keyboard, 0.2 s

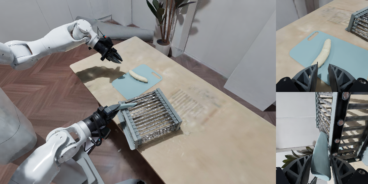R -98 565 367, 68 18 71, -18 98 -8, 29. L -108 564 696, 76 62 -21, -26 0 -97, 17. Camera 679, 0 78 63, 100 0 0

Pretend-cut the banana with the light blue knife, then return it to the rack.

R> f1 s1 z17 L> x1
